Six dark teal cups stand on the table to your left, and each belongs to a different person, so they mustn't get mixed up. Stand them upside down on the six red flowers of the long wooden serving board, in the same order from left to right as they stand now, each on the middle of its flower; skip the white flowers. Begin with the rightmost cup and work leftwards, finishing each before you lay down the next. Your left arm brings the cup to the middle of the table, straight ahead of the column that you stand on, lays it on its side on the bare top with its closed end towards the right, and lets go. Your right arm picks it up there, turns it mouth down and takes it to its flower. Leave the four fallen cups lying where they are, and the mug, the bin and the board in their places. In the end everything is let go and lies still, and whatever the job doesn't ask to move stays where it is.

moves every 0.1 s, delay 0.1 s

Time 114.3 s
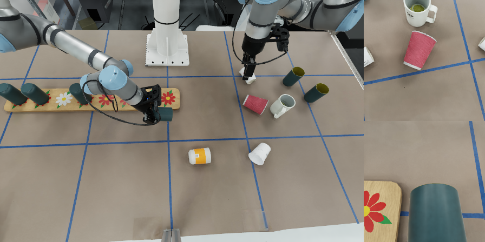C566 R485680342536593502507500400068 L579636371513599492486493401088

R440460523499500527490
R435457525498501530490
R430454527498501532490
R428452529498500533490
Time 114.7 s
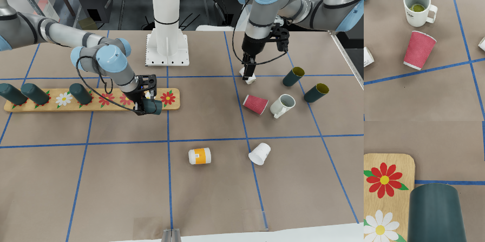C566 R471670347514599501506500400068 L579636371513599492486493401088

R433455528499500531490
R440457526499500528490
R452465521499500522490
R462473516499500517490
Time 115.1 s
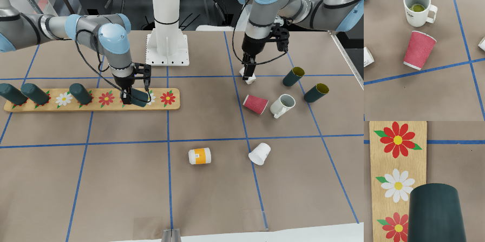C566 R455660353488599500506500400068 L579636371513599492486493401088

R475482510499500511490
R485489506500500507490
R492493503500500504490
R496496502
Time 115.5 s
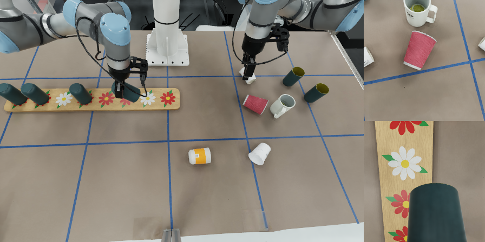C566 R448655356477597499506500400068 L579636371513599492486493401088

R498498501
R499498501
hold
hold
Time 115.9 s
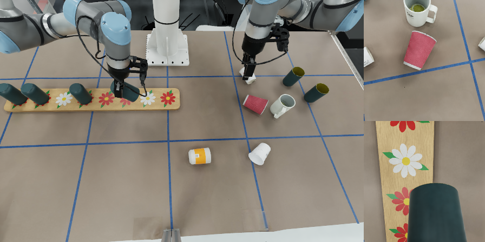C566 R447655357476597499506501400068 L579636371513599492486493401088

R491506503500500504490
R469521512500503516490
R440537523500504531490
R410547535499504547490
R393544542498502558490
R394531543497498559490
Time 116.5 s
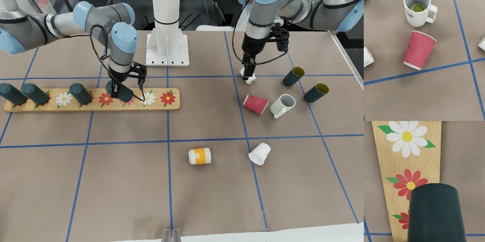C566 R436662361456590500503501400068 L579636371513599492486493401088

R412517535497496550490
R440507524498495535490
R464502514499496521490
R481500507499498512490
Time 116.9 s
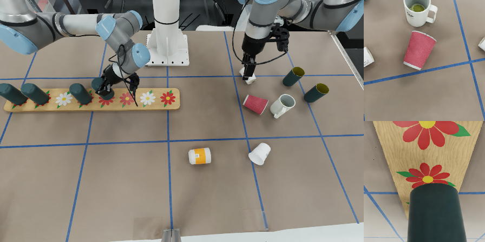C566 R414668370423564497504500400068 L579636371513599492486493401088

R490500503500499506490
R494500501500500503490
R496501501
R497501500
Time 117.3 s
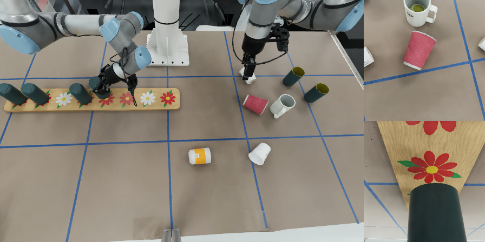C566 R411668371419558495506500400068 L579636371513599492486493401088

R498501500
R498501500
R498501500
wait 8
L504504503500499499500
L514517509500499496500
L532536520501498491500
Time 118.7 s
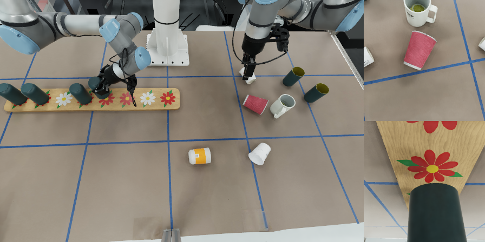C566 R410668371418558496506500400068 L579637371513599492486494401087

L552556534502497486500
L575573548502497480500
L597583562502497476500
L581566551501498480500
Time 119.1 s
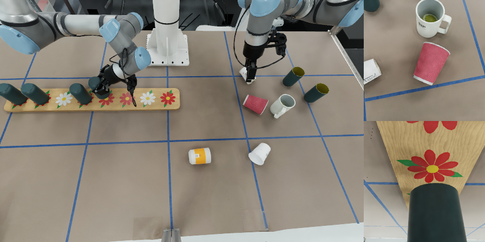C566 R410668371418558496505500400068 L590648378523597494488496401087

L595564558500500477500
L607557563499502475500
L588543551499503479500
L602538555498505477500
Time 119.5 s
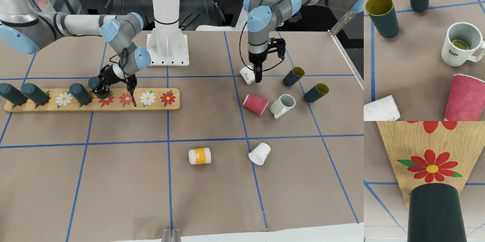C566 R410668371418558496505500400068 L613665392541591495488499401087

L610528555497507476500
L619520554496510475500
L595512541496508480500
L592503535496510481500
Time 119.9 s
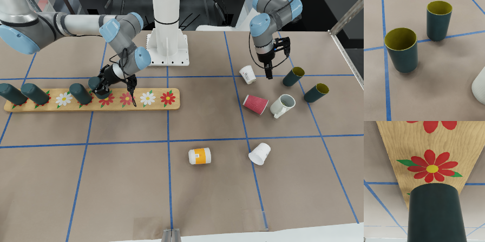C566 R410668371418558496505500400068 L641674408560579490482500402087

L582496527496510483500
L574492521496510485500
L559491515496509488500
L540493509497506492500
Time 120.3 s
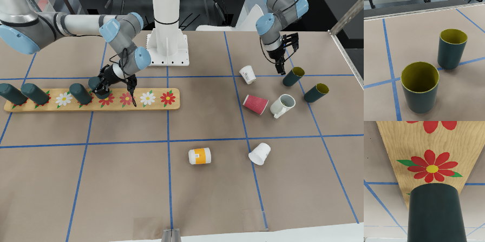C566 R410668371418558496505500400068 L658673413568571483476500403087

L524495505498504495500
L512497502499502498500
L506498501
L503499500
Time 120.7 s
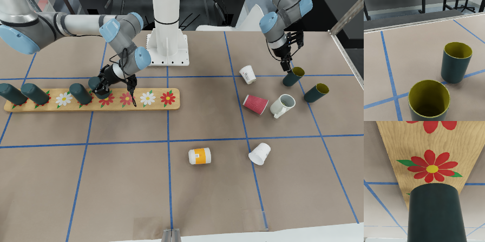C566 R410668371418558496505500400068 L665672415571567479472500404087

hold
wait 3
R500503500 L504503498
R500507500 L508507497
R500511501 L511511495
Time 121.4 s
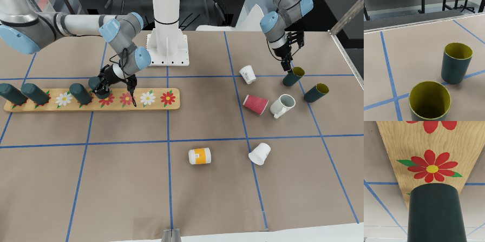C566 R411668371419558496506500400068 L666672415571567479471500404087

R499514501 L514513494
R499516502 L515514494
R498517502 L515515494
R498517501 L515515494
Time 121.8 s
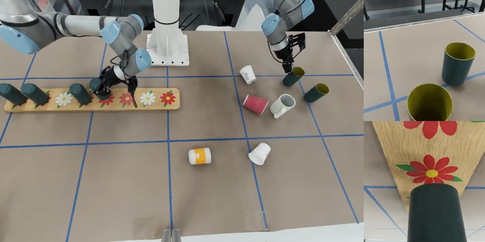C566 R411671371419558496506500400068 L669675414571567479471500404087

R498517501 L515516494
R498517501 L515516494
R498517501 L515516494
R498517501 L514516495
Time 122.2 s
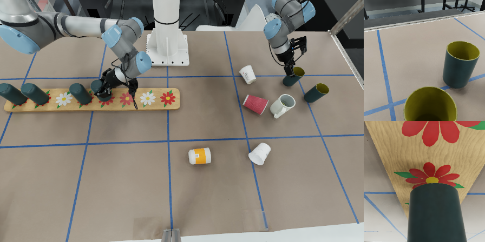C566 R411675371419558496506500400068 L673678413571567479471500404087

R498517502 L514516495
R498515502 L514516495
R498514502 L515516495
R498511501 L512513495
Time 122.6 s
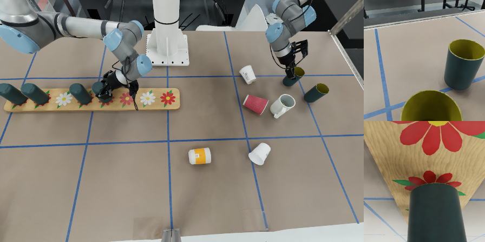C566 R411678371419558496506500400068 L677682411571567479471500404087

R498509501 L510511496
R499506501500500500520 L506508497500500500460
R499504501500500500521 L504505498500500500460
R499503501500500500521 L501503499500500500460
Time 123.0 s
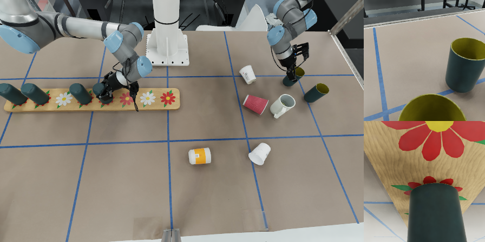C566 R410680371419558496506500400068 L680684411571567479471500404087

R498502501500500501520 L500502499
R498502501500500501520 L499501499500500500460
R498502501500500501505 L499501500500500500460
R499501501 L499501500500500500460
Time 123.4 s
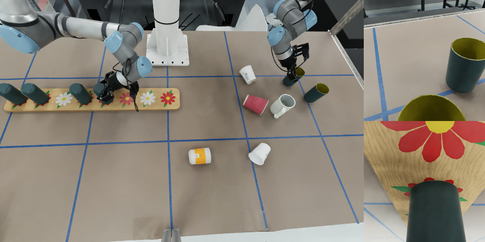C566 R410680371419558496505500400088 L680685410571567479471500404069

L499501500500500500460
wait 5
R509494500 L498495499
R518487501 L497488499500500502490
R535473500500500496500 L489474496501499506490
R550461499500500493500 L481461493501498510490
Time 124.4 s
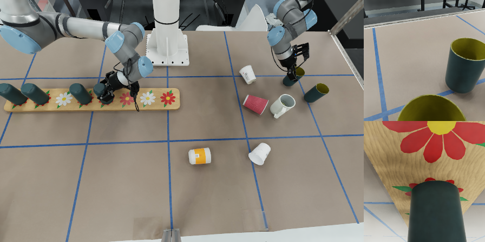C566 R412679371418557495506500400088 L680684410571567479471500404069

R552454496501500485500 L466454487502497515490
R550451492501500478500 L453452482502496519490
R542453489502500472500 L446453479503496522490
R536455488502500468500 L442455477503496523490
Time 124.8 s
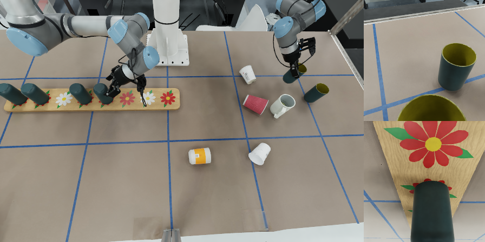C566 R423670371424565496506500400088 L673674408564575481474498404069

R532457487502500466500 L441456476503496524490
R529458486501500466500 L439458475502497524490
R527458486501500466500 L439458475502497524490
R527458486501500466500 L438458475502497524490
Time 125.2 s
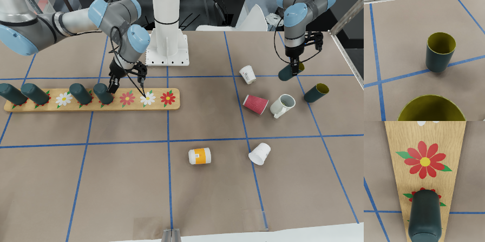C566 R431660368445583497505500400088 L660664402549586485478496403069

R527458486501500466500 L439458475502496523490
R527458486501499466500 L439458475503496523490
R527458486502499466500 L439458476503496523490
R527458486502499466500 L439458476503496523490
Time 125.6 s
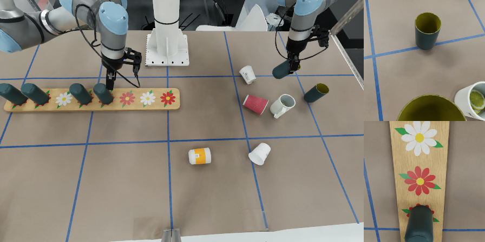C566 R438650365470595499505500400088 L646654396532594489482494402069

R526457486502499466500 L440458476502496523490
R526457486501500466500 L440458476502496523490
R524460488501500469500 L446462478502497521490
R521464489501500472500 L451465480502497519490
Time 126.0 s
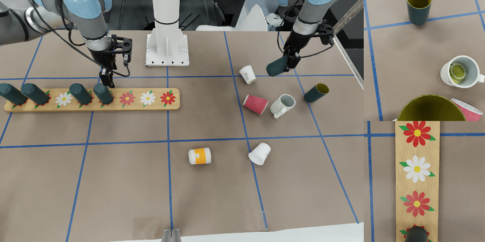C566 R445641361498600500505500400088 L632645391514599492487493401069

R517470491501500477500 L460472484502498515490
R513476493501500482500 L469477487501498512490
R508484496500499488500 L479485492501499508490
R504490497500500493500 L487491495500499505490
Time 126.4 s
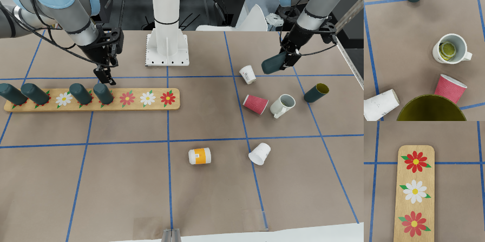C566 R450633359519598501505500400088 L621637386500600493490493401069

R502494498500500496500 L493495497
R500497499 L497497498
R500498499 L498498498
L499499499
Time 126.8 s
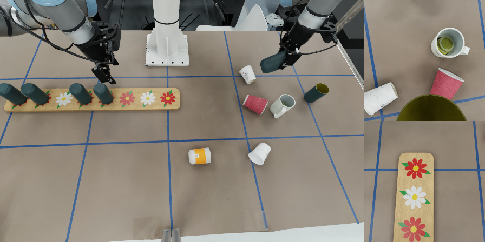C566 R450632359522598501505500400088 L619636386498600493491493401069

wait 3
L497502497
L491509489500500502490
L482519477499500504490
L469532463498499507490
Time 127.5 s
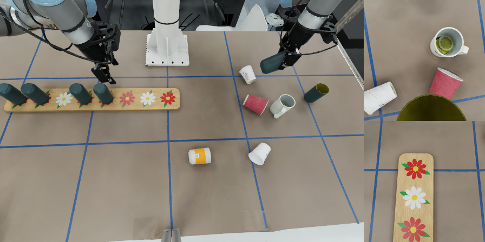C566 R450632358523597501505500400088 L619637385497600493491493401069

L455544449497499509490
L440555437497498512490
L425564428497498515490
L409570423497497517490
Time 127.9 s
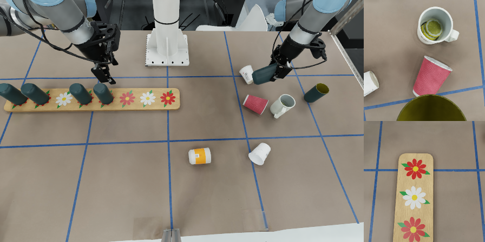C566 R450632358523597501505500400088 L610646374490599491492490401069

L425555440498498514490
L414556441499498516490
L402557443500498517490
L420545456500498514490
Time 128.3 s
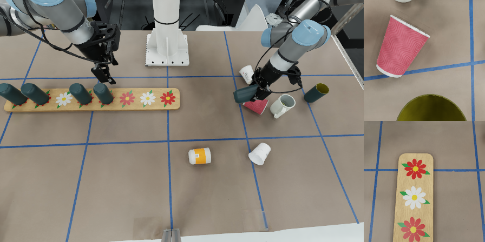C566 R450632358523597501505500400088 L590661357478597488496487401069

L405547455501498516490
L392547457502497518490
L412536467502498515490
L398537469503498517490
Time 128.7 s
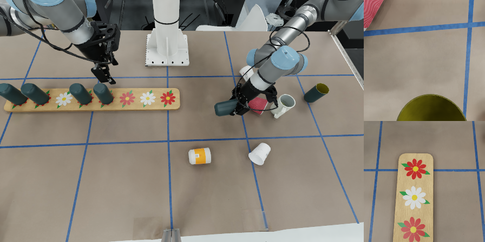C566 R450632358523597501505500400088 L568673345465593488500487401069

L389534474504498518490
L378533478506498520490
L401525484505499516490
L400520490506499516490
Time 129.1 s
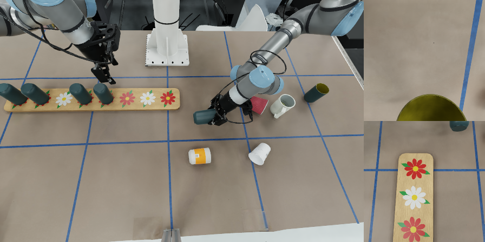C566 R450632358523597501505500400088 L543682338452587490503490401069

L403516495506499515490
L404513499506499515490
L409509502506499514490
L423506504506500512490
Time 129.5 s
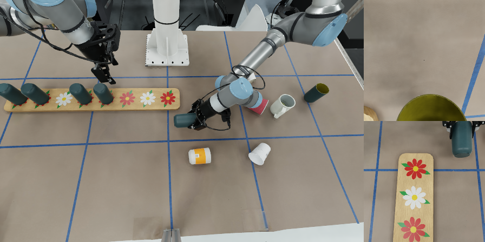C566 R450632358523597501505500400088 L520686336441581493505495400069

L442503505505500509490
L462501504503500506490
L477500503502500503490
L487500502
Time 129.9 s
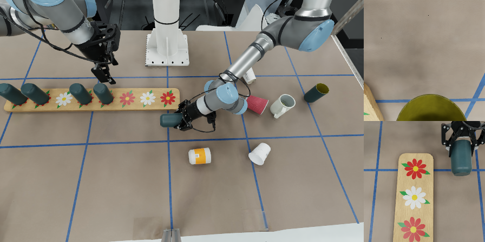C566 R450632358523597501505500400088 L505687336435576496506500400069

L493500502
L495500501
L497500501
L497500501
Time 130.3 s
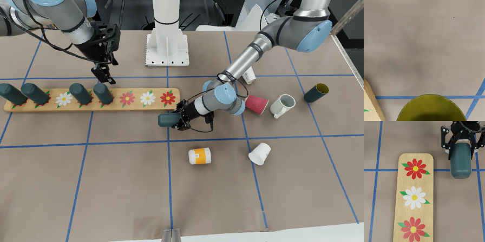C566 R450632358523597501505500400088 L503687337434575497506501400069

L498499501
L498499501
L498499501
L498499501
L498499501
L498499501
L498500501
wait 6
L500505499
L500509499
L500513499
L500516499
L500518500
